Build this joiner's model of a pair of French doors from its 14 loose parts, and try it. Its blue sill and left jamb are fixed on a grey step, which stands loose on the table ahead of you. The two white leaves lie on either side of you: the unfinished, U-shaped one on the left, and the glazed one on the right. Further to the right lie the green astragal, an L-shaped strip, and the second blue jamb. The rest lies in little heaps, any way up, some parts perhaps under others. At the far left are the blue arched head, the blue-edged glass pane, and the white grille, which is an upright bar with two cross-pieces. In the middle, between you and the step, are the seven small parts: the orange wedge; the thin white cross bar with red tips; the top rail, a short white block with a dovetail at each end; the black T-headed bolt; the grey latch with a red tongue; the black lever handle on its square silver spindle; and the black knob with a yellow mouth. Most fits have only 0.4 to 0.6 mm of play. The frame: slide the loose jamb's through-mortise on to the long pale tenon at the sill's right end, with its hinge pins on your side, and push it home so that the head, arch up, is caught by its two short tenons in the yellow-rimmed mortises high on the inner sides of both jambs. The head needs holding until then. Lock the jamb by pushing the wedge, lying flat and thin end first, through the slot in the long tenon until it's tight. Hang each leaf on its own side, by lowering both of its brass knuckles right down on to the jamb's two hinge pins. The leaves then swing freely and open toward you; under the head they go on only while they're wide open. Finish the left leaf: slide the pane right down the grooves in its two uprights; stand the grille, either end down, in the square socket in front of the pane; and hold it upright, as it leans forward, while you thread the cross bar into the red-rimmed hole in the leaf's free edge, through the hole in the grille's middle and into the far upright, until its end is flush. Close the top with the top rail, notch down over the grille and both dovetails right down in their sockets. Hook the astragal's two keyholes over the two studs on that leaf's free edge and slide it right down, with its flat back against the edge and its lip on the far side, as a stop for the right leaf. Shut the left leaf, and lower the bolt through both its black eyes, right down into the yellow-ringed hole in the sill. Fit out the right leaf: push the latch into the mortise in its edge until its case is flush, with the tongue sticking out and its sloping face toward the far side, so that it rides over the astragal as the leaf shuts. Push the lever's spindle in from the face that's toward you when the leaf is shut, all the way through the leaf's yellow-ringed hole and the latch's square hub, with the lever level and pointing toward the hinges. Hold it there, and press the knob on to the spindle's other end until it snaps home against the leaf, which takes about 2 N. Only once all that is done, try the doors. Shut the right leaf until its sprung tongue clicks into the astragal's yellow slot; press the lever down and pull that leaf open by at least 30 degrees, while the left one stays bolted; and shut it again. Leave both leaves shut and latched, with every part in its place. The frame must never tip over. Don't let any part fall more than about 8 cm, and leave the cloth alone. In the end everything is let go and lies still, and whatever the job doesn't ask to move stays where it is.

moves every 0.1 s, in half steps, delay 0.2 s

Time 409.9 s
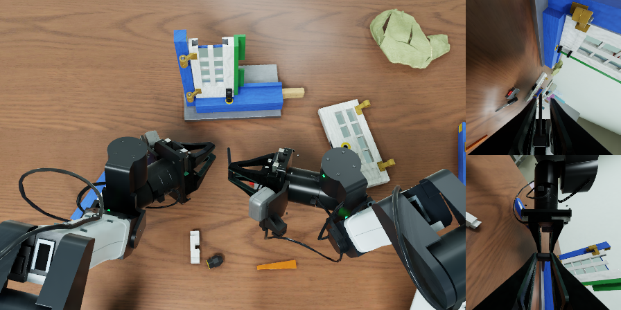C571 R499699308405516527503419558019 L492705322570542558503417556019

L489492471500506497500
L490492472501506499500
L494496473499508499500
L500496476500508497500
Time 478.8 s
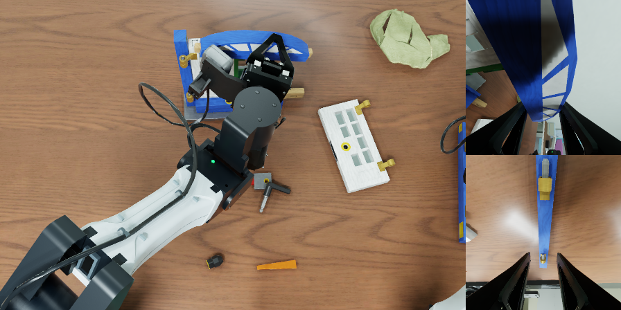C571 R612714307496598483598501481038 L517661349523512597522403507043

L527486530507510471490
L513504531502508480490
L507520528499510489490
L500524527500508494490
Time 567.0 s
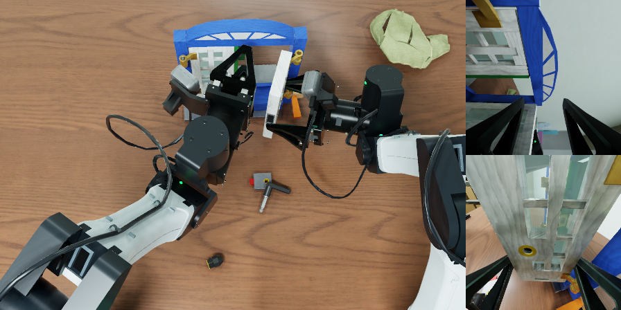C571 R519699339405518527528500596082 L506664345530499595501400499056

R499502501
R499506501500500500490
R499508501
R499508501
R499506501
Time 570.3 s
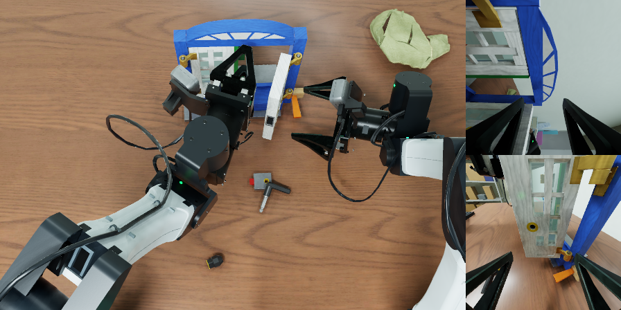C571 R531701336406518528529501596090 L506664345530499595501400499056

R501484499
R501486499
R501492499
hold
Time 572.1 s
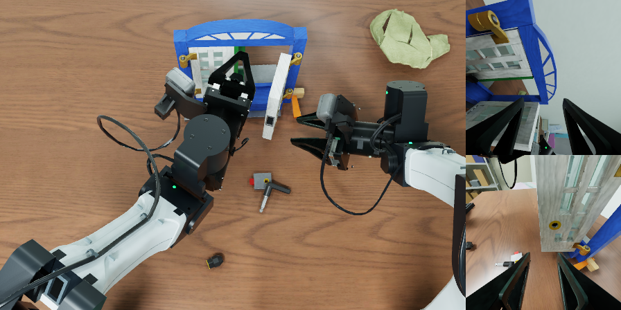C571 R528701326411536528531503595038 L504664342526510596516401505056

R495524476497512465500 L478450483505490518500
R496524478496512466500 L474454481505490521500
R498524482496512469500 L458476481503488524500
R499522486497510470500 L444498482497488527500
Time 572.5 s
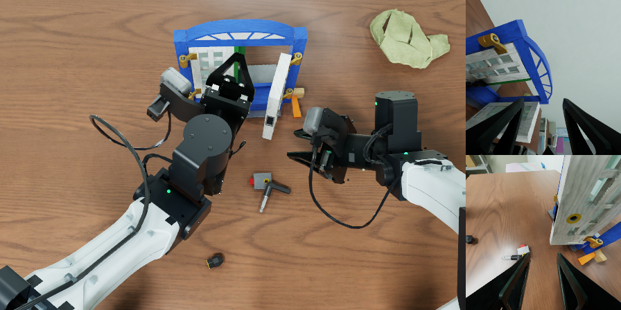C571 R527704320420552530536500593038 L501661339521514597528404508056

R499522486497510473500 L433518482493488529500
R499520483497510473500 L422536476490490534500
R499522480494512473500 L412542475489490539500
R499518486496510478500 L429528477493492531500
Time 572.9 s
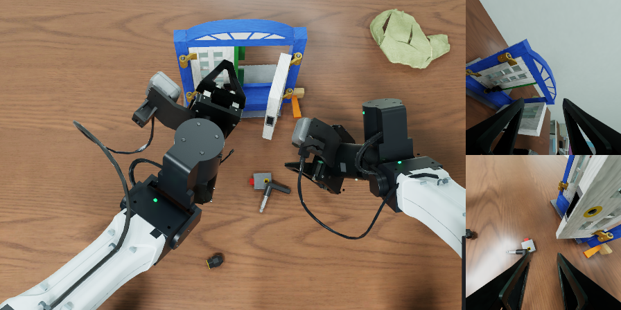C571 R526706317428562531538497593038 L495661336517520597539409512056

R499518486495512476500 L429526477493494531500
R501520482494512473500 L424532474490494534500
R499518483495512476500 L427532477490494534500
R496506499500512476500 L429530477490496534500
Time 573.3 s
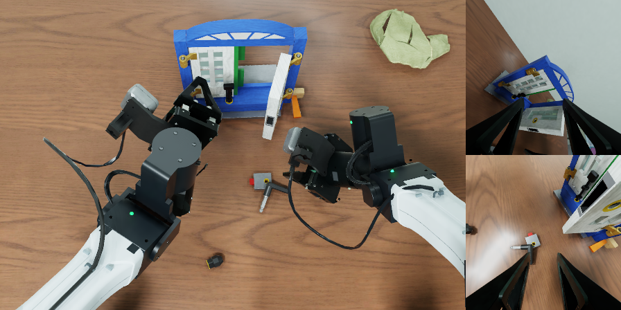C571 R526708312436570531539495592038 L484666332509527596553417519056

R492496509506510476500 L431532475490498534500
R490488518507510477500 L434534475489498533500
R491492519509508475500 L445528477492498530500
R494496519507508474500 L454526482493500526500
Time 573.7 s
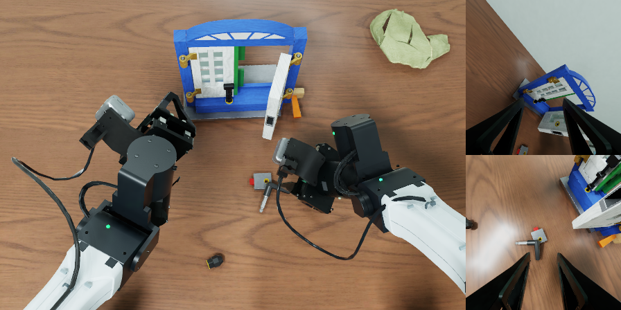C571 R525710308445578530540493591038 L473671328500534594565428525056

R497502516506508476500 L460524485493500520500
R497498521508508483500 L471520490494500516500
R497498519507508480500 L484514491496500510500
R495500514507506477500 L490512493497500506500
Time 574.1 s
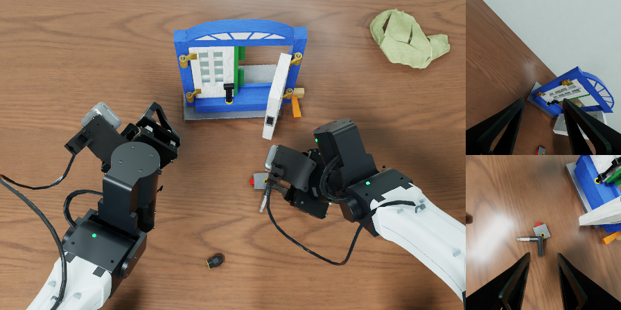C571 R524712307455584530540488591038 L466673326495537593572437528056

R495500514507506477500 L490510493
R495498517509506475500 L490510493
R495498514507508474500 L491510495
R494498516507506477500 L491508498
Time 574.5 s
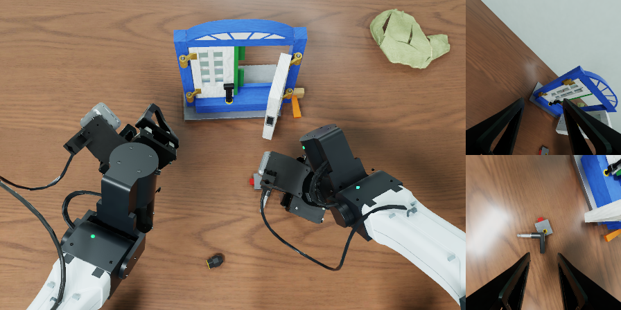C571 R525713305464588531538483591038 L466674325495537593574439528056

R494500519507506477500 L494506497
R493500520507506477500 L496502499
R491500522506506484500
R493496523508506491500
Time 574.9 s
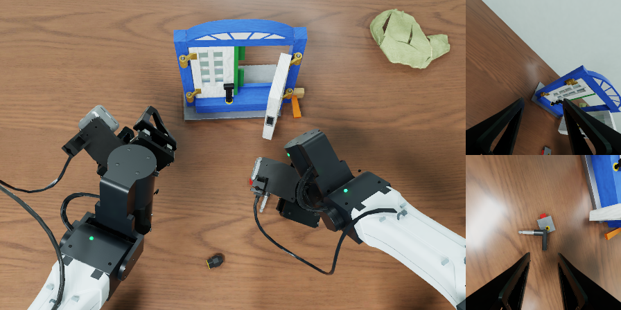C571 R524714303474591531535479591038 L465675325494538593574440529056

R493496523507506495500
R491496522506506497500
R490496520506504497500
R488496519506504497500
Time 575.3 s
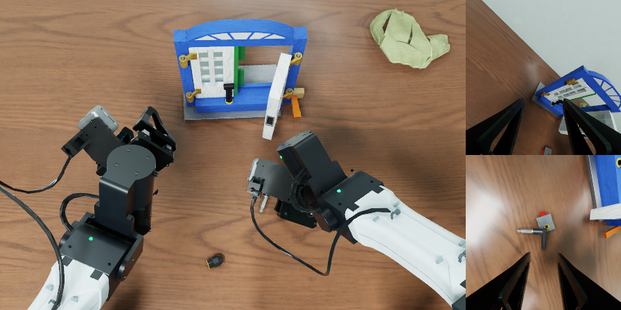C571 R525714303478592532535477591038 L464675325494538592574440529056

R491496516
R494496513
R498496509
R497498503
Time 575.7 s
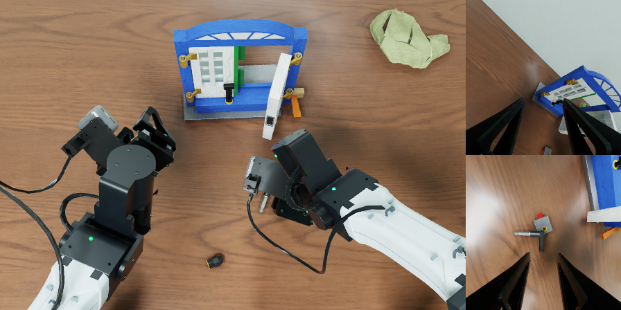C571 R524714305480592534536475590038 L464675325494538592574440529056

hold
hold
hold
hold
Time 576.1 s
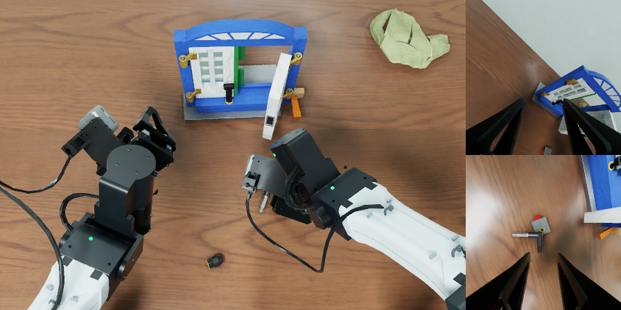C571 R524714306480592535537474589038 L464675325494538592574440529056

R501508499
R503514497499498499500
R507520493
R505522494
R503520497
R504520496
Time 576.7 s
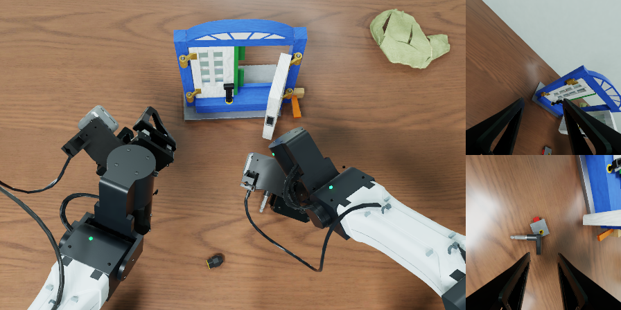C571 R523714307480591536537473589038 L464675325494538592574440529056

R504516496
R504514498
R504512496
R505512494
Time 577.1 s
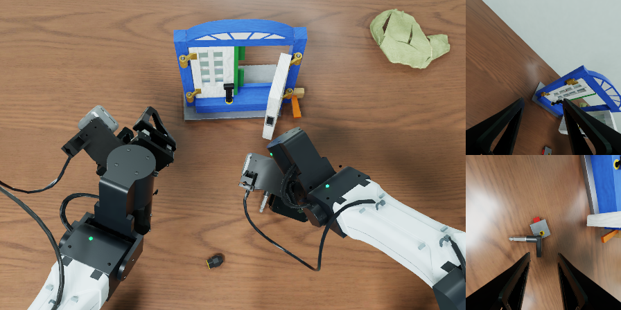C571 R523716307480591535537474589038 L464675325494538592574440529056

R507508493
R507508493
R507508493
R507508493
R507508493
R507508493
R504508493
R504508493
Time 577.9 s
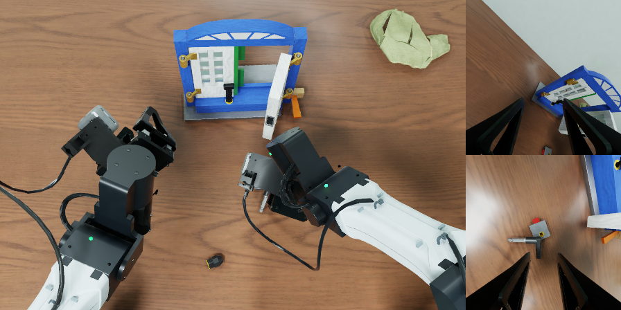C571 R522717308480591535537473589038 L464675325494538592574440529056

R504508493
R504506493
R503504494
hold
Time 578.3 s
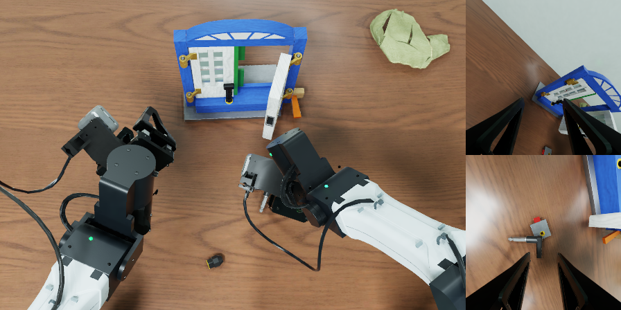C571 R523717307480592535536474590038 L464675325494538592574440529056

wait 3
R501504501
R500508503
R500512503
R500518503
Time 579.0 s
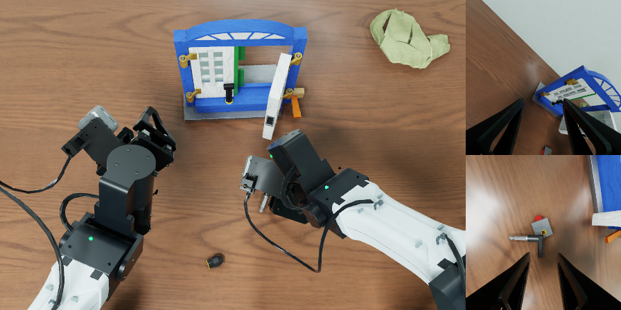C571 R523718307481592534536474590038 L464675325494538592574440529056

R500520503499502501500
R500520503
R500520503
R500520503
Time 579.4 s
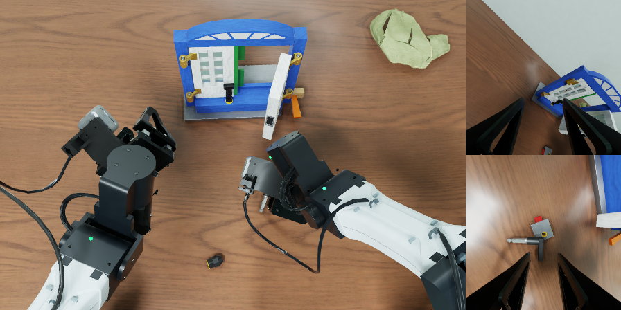C571 R523720307480592535536474590038 L464675325494538592574440529056

R501514501
R501514501
R499514504
R500516503
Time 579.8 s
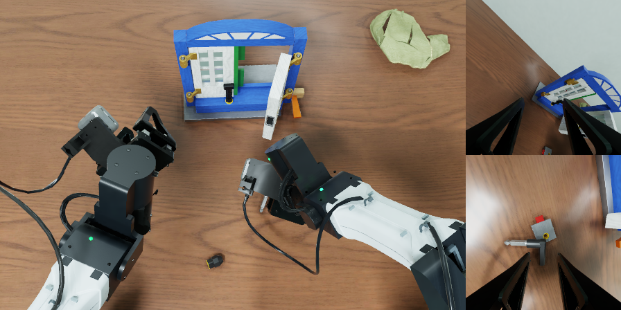C571 R523723307480592535536474590038 L464675325494538592574440529056

R501514501
R501508501
R500504503
hold
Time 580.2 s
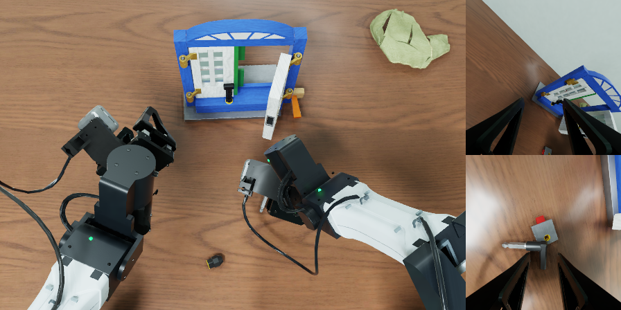C571 R522725308481592535536474590038 L464675325494538592574440529056

hold
hold
hold
hold
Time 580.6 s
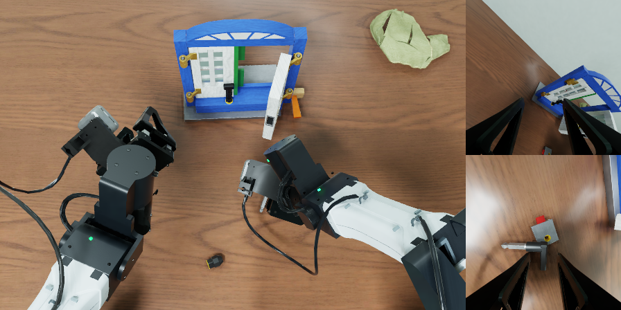C571 R522725308481592535536474590038 L464675325494538592574440529056

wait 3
R499500501500500500462
R499500501500500500462
R499498501501500501486
R499498501501500501492
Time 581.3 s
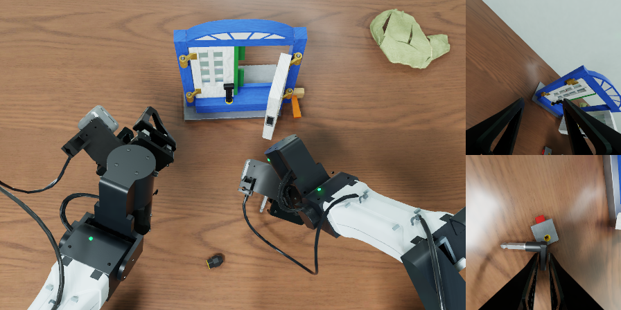C571 R523726308480592534536474590009 L464675325494538592574440529056

R500500500500500500492
R501500499500500500492
R491464510507500504492
R480426522513500509492
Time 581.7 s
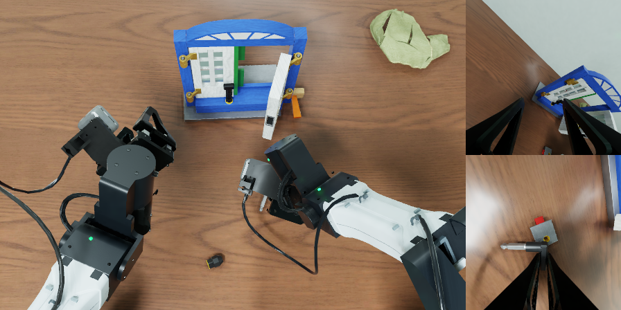C571 R522726308480592535536474590009 L464675325494538592574440529056

R477412517513498509492
R471400517516496509492
R471412506509492505492
R476426494503490500492
R472446486494484495492
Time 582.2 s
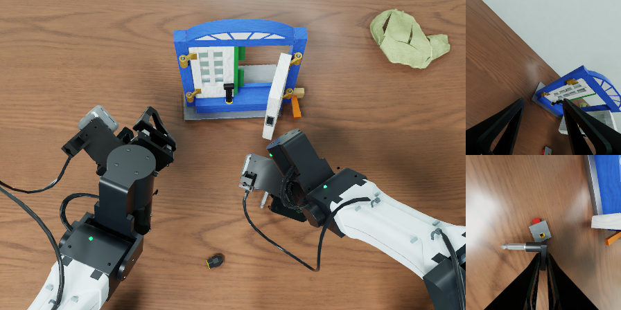C571 R522718307480591535536474589009 L464675325494538592574440529056

R471460479488480489492
R469470483488478489492
R470482486487476488492
R478500488485476487492
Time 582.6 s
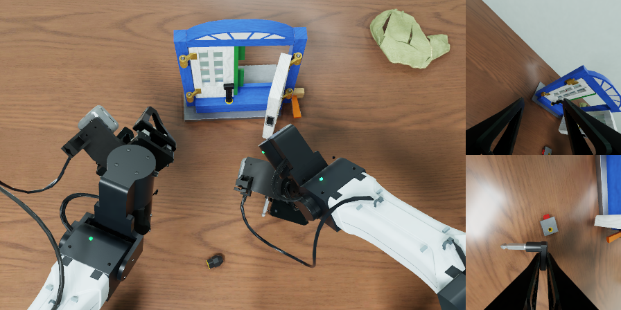C571 R522713302485596525531480593009 L464675325494538592574440529056

R483512492484476488492
R487516494485478489492
R490514493487480491492
R489506498491482492492
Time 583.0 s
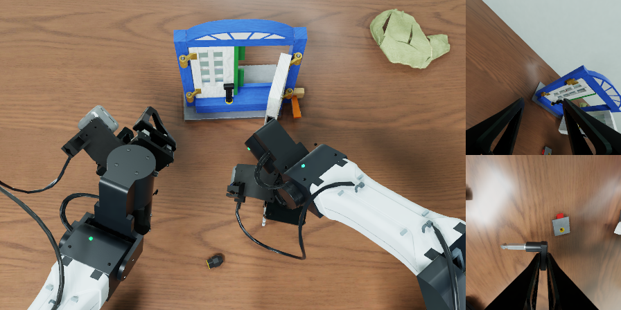C571 R521716299491599513522490597009 L464675325494538592574440529056

R486502501494484495492
R487500502496486496492
R487502499494486495492
R489502498493486496492
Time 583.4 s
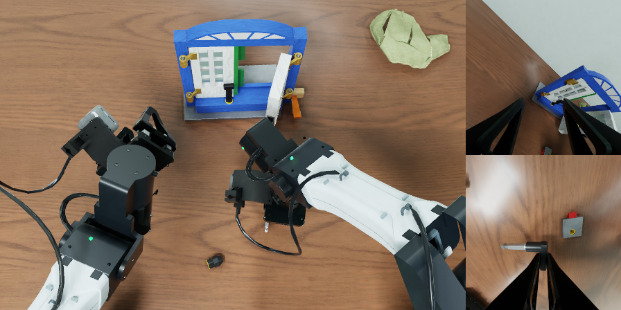C571 R522719298496600505516496599009 L464675325494538592574440529056

R486500501494486497492
R485498502494486497492
R483494504499488499492
R483492506501490501492
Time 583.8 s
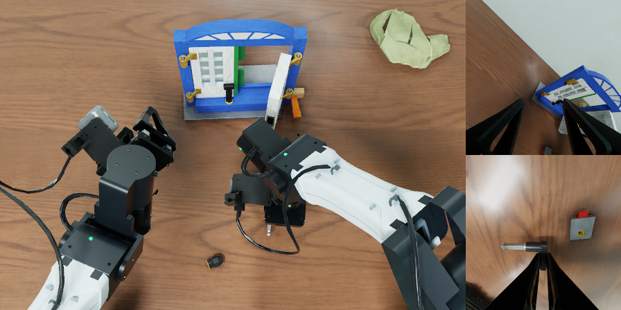C571 R523721296500600499513501599009 L464675325494538592574440529056

R485490505501490501492
R485490505501490501492
R485490505503492503492
R485490505503492503492
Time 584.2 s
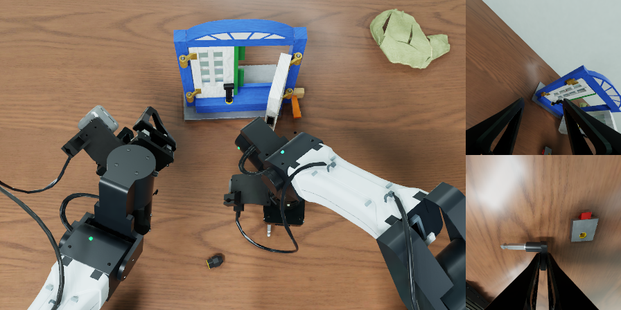C571 R523722296501600498512502599009 L464675325494538592574440529056

R487490505501494501492
R492492503
R496496502
hold
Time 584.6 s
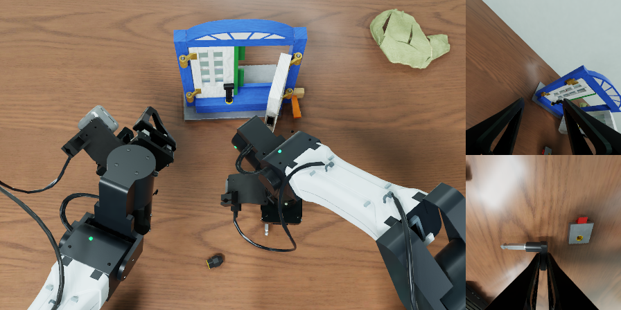C571 R521721297500600499509501600009 L464675325494538592574440529056

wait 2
R503510497
R507518495
R510522492500500497492
R508526491
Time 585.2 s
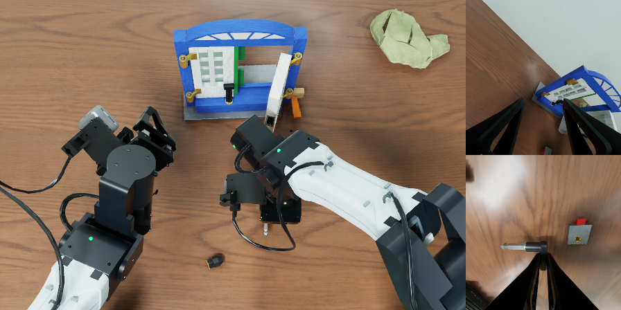C571 R521721297500600499508501600009 L464675325494538592574440529056

R509530490500502497492
R510530492
R512530489
R514532488500502494492
